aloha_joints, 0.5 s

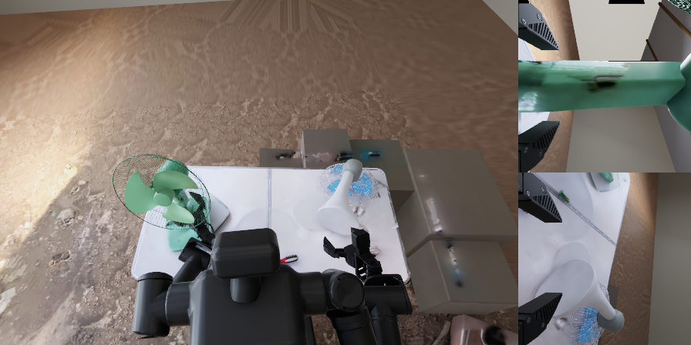R joints 67 -8 -47 -158 -33 35 27, 267 -348 214, 79 21 -58, 25 -97 -1, 108. L joints -9 18 -33 -71 11 -26 67, 531 304 131, 78 62 9, 62 -79 -1, 108. Camera -150 -30 1304, 55 -3 -83, -9 -100 -2
[-0.153, 0.309, -0.581, -1.231, 0.190, -0.457, 1.167, 1.00, 1.167, -0.137, -0.818, -2.752, -0.583, 0.610, 0.473, 1.00]

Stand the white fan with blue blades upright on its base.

[-0.061, 0.308, -0.654, -1.348, 0.110, -0.436, 1.298, 1.00, 1.167, -0.137, -0.818, -2.752, -0.583, 0.610, 0.473, 1.00]
